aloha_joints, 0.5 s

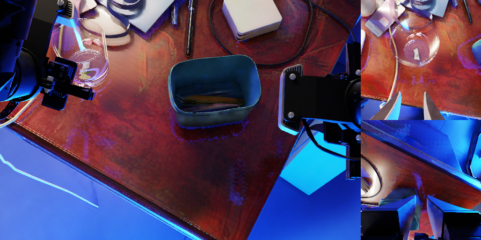R joints 7 104 88 -60 -15 -79, 385 -210 112, 16 29 -94, -99 7 -15, 15. L joints -19 106 87 -41 -1 0, 439 150 124, 46 -16 -88, -32 -95 0, 27. Camera 159 -5 689, 36 -3 -93, 1 -100 4
[-0.331, 1.848, 1.522, -0.721, -0.017, -0.002, 0.30, 0.116, 1.820, 1.537, -1.052, -0.267, -1.379, 0.17]

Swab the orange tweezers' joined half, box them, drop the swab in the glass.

[-0.332, 1.660, 1.342, -0.718, -0.018, -0.004, 0.31, 0.116, 1.820, 1.537, -1.052, -0.267, -1.379, 0.16]
